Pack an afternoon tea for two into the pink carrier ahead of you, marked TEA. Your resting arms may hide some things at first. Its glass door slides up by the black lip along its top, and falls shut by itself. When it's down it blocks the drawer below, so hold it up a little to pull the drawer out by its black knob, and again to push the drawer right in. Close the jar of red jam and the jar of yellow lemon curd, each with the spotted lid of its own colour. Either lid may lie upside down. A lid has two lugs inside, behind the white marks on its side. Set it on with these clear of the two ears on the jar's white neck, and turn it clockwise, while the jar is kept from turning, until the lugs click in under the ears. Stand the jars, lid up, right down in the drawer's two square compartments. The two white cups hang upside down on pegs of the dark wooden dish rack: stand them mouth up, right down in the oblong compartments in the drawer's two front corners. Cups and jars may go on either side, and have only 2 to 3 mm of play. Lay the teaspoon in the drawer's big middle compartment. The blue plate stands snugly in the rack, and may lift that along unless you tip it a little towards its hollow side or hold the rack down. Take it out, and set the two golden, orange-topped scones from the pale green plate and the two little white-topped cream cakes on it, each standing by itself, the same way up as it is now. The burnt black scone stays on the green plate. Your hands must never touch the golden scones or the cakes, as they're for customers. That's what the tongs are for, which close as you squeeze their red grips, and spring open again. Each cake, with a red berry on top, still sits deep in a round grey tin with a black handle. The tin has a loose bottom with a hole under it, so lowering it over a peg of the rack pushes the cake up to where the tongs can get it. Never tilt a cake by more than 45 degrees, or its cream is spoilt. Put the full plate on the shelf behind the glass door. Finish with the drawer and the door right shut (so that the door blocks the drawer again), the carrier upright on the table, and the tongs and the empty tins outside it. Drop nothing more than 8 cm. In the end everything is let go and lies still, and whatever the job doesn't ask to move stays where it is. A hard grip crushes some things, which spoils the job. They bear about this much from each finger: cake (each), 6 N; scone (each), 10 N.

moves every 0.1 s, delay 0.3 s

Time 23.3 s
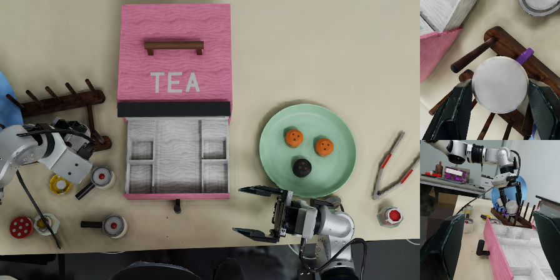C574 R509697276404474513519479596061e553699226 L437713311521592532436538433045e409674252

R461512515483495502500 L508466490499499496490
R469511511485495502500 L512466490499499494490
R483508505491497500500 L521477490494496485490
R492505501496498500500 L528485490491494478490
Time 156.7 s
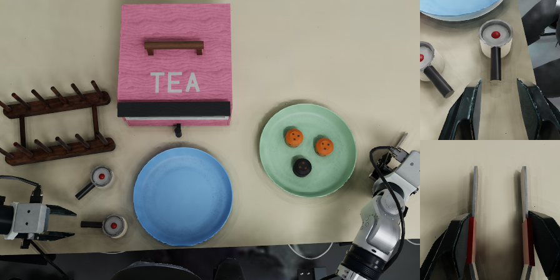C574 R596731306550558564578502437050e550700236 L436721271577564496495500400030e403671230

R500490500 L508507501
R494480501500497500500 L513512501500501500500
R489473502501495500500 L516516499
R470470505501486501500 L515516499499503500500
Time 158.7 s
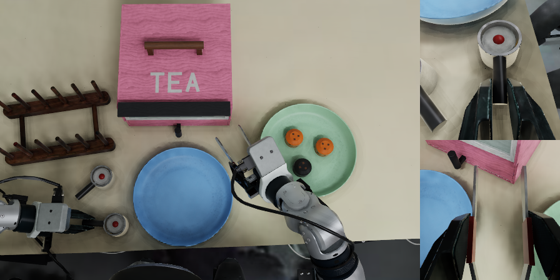C574 R509712303452562563583507556050e552696242 L444727272578563496494502400012e404678231

R426491496498477495500e460479548
R431487496499479492500e456469546
R436485495499482490500
R451485495499487491500
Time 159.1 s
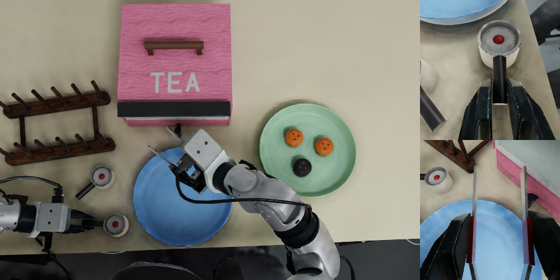C574 R481707302433560544560508579050e541694257 L444727272578563496494502400012e404678231

R469489497499492492500
R487495499499497496500
R493496499e496490504
R496497499e500493502
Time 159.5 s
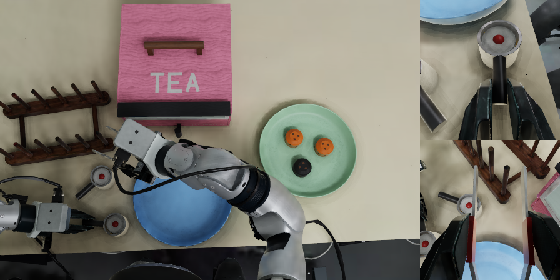C574 R460701302432567531543501590050e527683271 L444727272578563496494502400012e404678231

R494495498
R494494498
R495494499
R496495499
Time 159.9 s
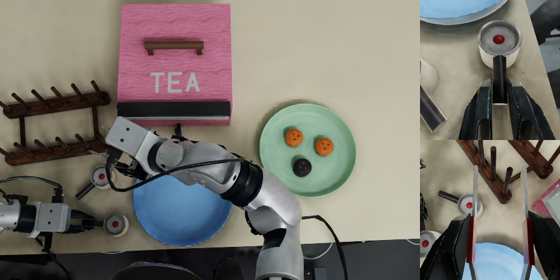C574 R459702302434570529542501591050e525680273 L444727272578563496494502400012e404678231

R498496500
R498497500
hold
hold
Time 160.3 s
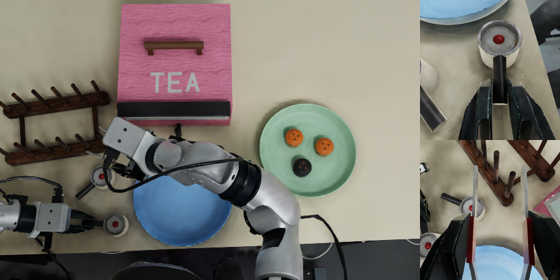C574 R458701302434569529541501591050e524680273 L444727272578563496494502400012e404678231

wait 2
L500496500
L500491500
L500480501
L501470505501499499490
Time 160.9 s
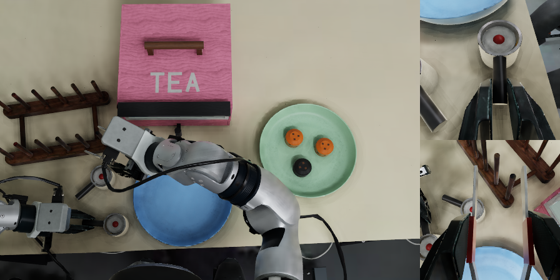C574 R457700302433569529541502591050e524679273 L444727272578563496494502400012e404678231

L496464517502495500490
L489464526502491503490
L478465536501485506490
L471465542500481508490
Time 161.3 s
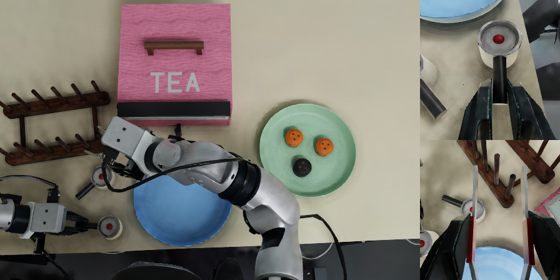C574 R457700302433569529541501591050e524679273 L441722271574567494494498400012e403671231

L468461546501475504490
L468458545502472500490
L480459543505470493490
L492461544508469488490
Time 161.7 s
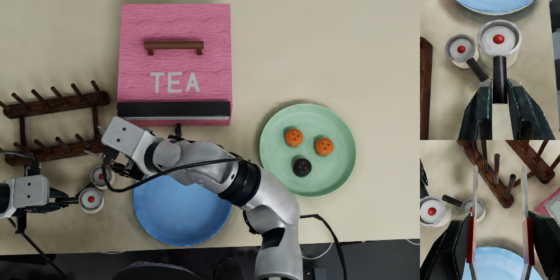C574 R457700302433569529541501591050e524679273 L433712283565576506511498401012e403663234

L505474537509472486490
L514484532509475486490
L516491520507483490490
L513492515507489493490
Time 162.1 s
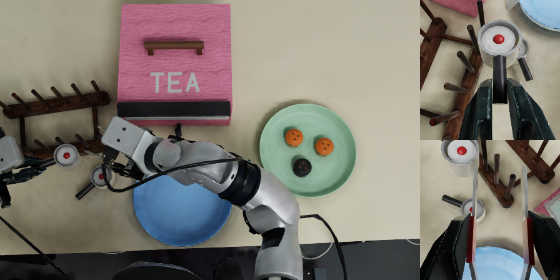C574 R457700302433569529541501591050e524679273 L426702297561573530545499411012e404659235

L508490510506495495490
L506487510506498496490
L505487508506499496490
L504488507505500497490
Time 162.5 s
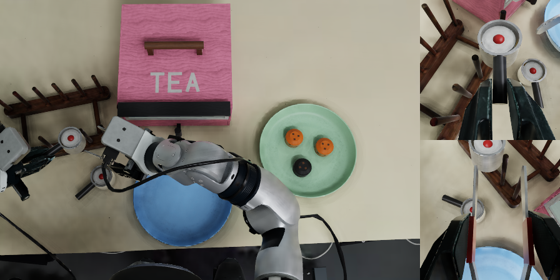C574 R457700302433569529541501591050e524679273 L429703301558569543562497421012e404658235

L504489506505500497490
L504487507505500497490
L502493504502500498490e499504499
L501494504e499504500
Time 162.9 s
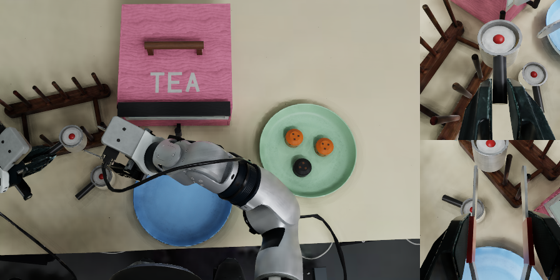C574 R457700302433569529541501591050e524679273 L430702302559566546563498422012e404658235

L499499502
L497503499
L499502499
hold
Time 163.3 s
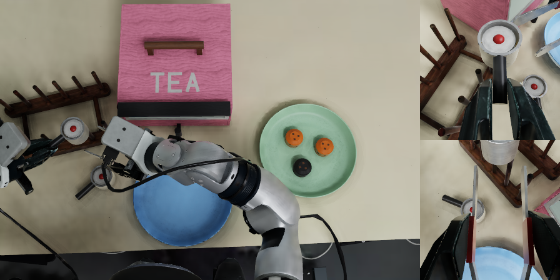C574 R457700302433569529541501591050e524679273 L431699304561563549563499422012e404658235

hold
hold
hold
hold
